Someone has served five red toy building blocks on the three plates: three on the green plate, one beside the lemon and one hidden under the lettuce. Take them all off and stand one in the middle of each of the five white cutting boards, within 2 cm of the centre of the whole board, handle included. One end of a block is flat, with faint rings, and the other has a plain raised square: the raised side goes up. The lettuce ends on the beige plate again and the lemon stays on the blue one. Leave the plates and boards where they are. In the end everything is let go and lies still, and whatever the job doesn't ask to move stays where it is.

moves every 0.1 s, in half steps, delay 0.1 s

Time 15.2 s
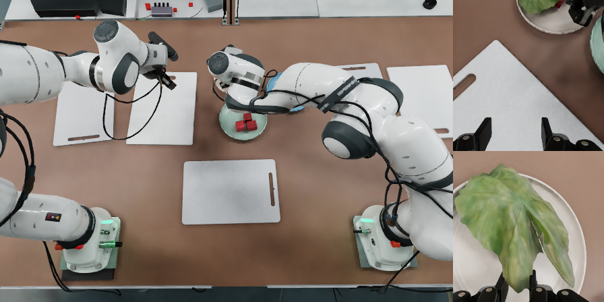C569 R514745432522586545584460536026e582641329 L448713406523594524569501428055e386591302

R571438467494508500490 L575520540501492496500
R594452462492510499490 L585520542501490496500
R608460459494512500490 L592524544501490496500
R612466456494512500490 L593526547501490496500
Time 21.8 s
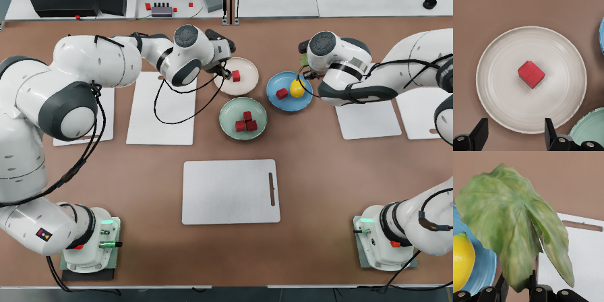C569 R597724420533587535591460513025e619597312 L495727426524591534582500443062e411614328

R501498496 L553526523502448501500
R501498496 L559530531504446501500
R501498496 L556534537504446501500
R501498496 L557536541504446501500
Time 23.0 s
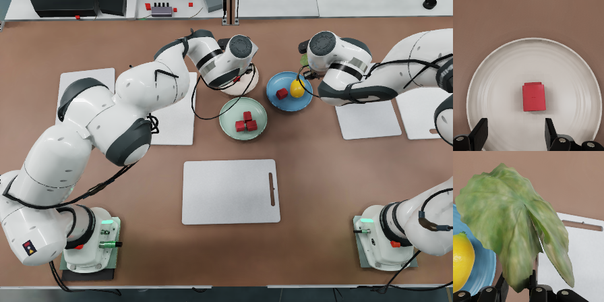C569 R597724420533587535591460513025e619597312 L507736431494591540599501511062e433633324

L533530515503492499500
L532528510501494498500
L535526509
L533526509
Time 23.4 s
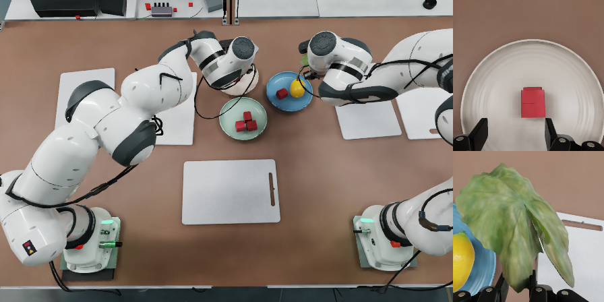C569 R597724420533587535591460512025e619597311 L508739433493591541599501514062e435637325

L531522508
L530518505
L528514505
L527510502
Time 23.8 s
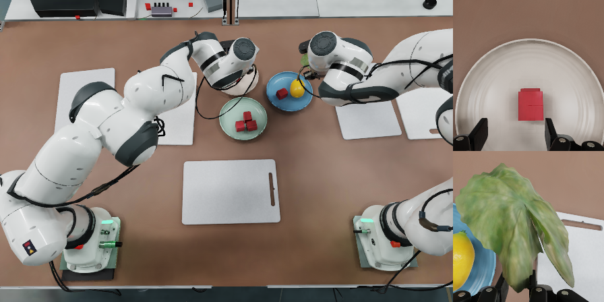C569 R597724419533587535591460512025e619597311 L508741434493591541599501515062e435640326

L528510500
L527506502
L525502503
L518496503
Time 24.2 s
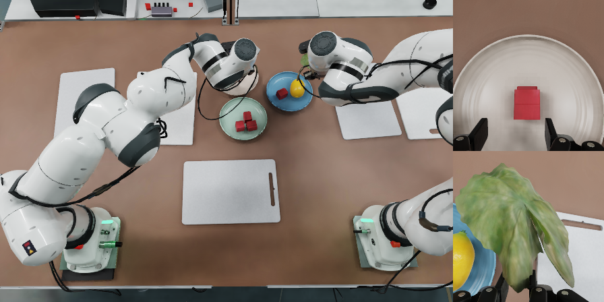C569 R597724419533587535591460512025e619597311 L510743434493591540599500516062e436642326

L510492502
L501492503
L495492502
L493496502
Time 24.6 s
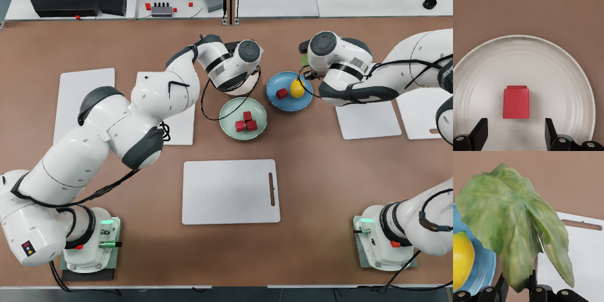C569 R597724419533587535591460512025e619597311 L513743434494591541599500515062e438644325

L494500498
L495500496
L495500496
L495500496
L496500494
L498500495
L498500493
L498500493
L498500493
L500498496
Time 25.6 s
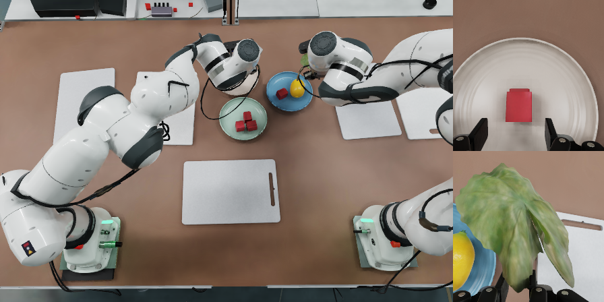C569 R597724419533587535591460513025e619597311 L512743435493591541599500516062e437644325

L501496496
hold
hold
hold
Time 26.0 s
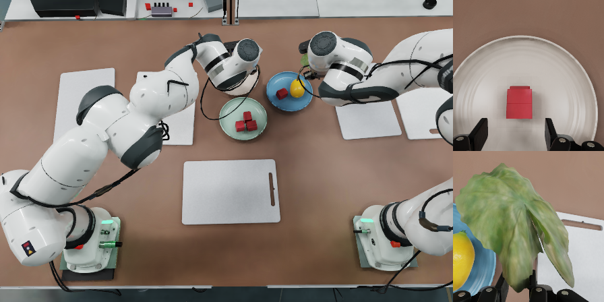C569 R597724419533587535591460513025e619597311 L512742434493591541599500516062e437643325

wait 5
L502520518502498501500
L500538532
L500548539
L504552545
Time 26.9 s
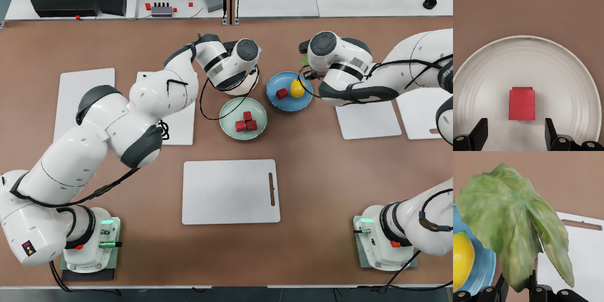C569 R597724419533587535591460513025e619597311 L510743435493591540599501516062e437644326

L509544538
L514532531
L517520522
L518512515
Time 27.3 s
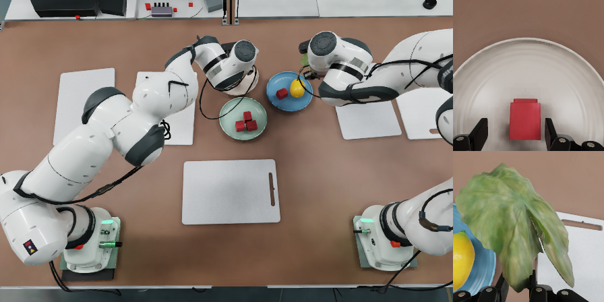C569 R597724419533587535591460513025e619597311 L509749439493591541599501517062e437650329

L515508512
L513508510
L510508508
L510510508
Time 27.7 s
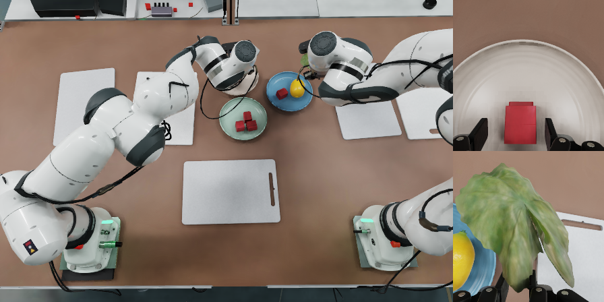C569 R597724419533587535591460513025e619597311 L510749440493591541599500516062e437652329

L512508509501500498460
L513500510501500498460
L513492510501500496460
L510488508501500498460
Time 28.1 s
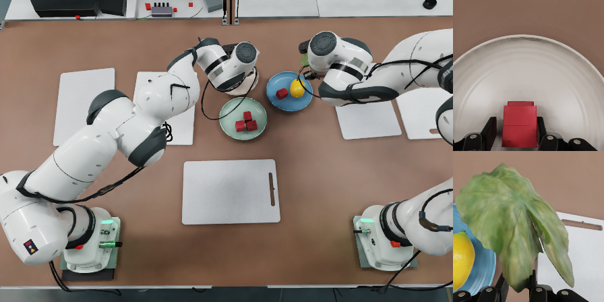C569 R597724419533587535591460513025e619597311 L510752440492591540599501517039e437654330

L505488504501500498468
L502492501500500500468
L497470497500500500468
L493444495
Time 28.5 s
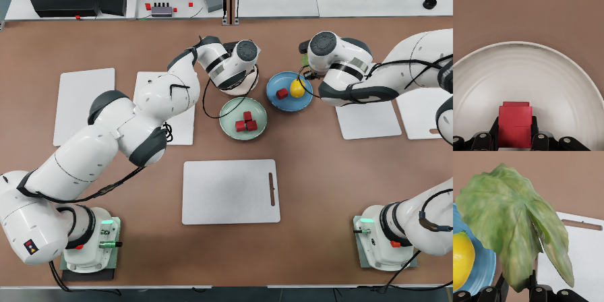C569 R597724419533587535591460513025e619597311 L512750441493591541599500517032e437655330

R475506503 L473424485500498500490
R451510505 L454410476499494502490
R453510505 L449430471497494503490
R436514509 L428442459497492503490
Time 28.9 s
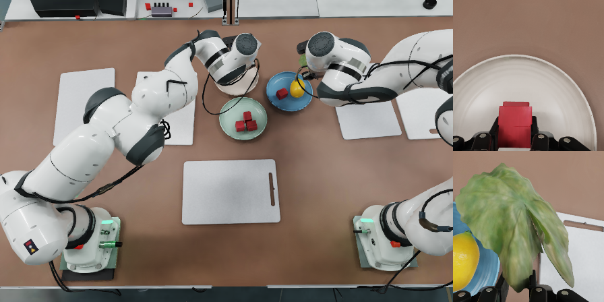C569 R594724419533587536591460513025e618597311 L511742442495591542598498517032e436650330

R428520513 L414454450498490506490
R417522515 L401464440500488504490
R410524516 L394464437501486503490
R407524518 L388468435503486503490
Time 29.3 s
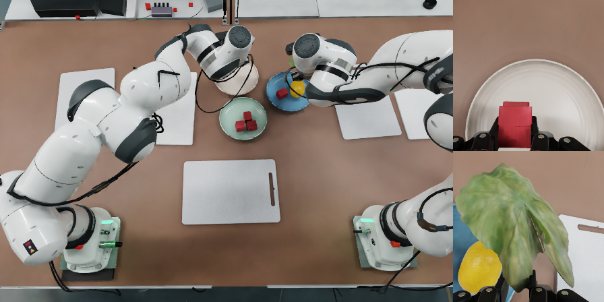C569 R584725419533587536591460514025e614599313 L503736439492591540598499521032e434638327

R407522518 L383470431504484501490
R408522520 L381474430504484501490
R408520520 L381478430504484501490
R408520520 L382482428504486501490
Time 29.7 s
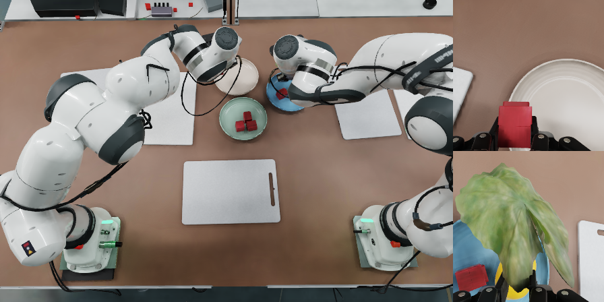C569 R570727420533587536590460514025e608604316 L491733434489592539596500527032e430626321

R408520520 L384484429504486501490
R408518520 L386488430504486500490
R408518520 L386490428504486500490
R407520519 L388492429504486500490
